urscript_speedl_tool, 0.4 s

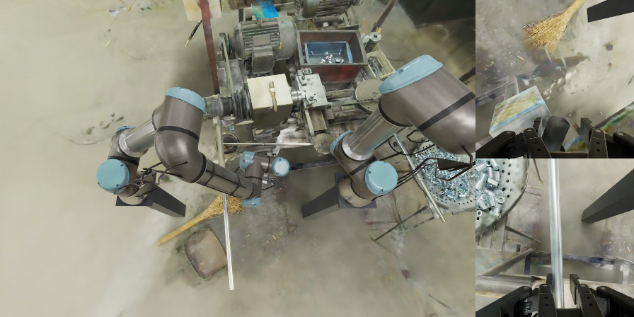R 723 1020 516, 0 100 0, -97 0 -24, 26. L 85 1176 408, -24 89 38, -92 -34 21, 56. Camera 1846, -2 94 34, 100 2 0

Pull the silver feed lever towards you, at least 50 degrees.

speedl(in_tool([-0.001, -0.005, -0.001, 0.00, 0.00, -0.02]), a=5) # right
rq_move(180) # right
speedl(in_tool([0.000, 0.000, 0.000, 0.00, 0.00, 0.00]), a=5) # left
rq_move(93) # left
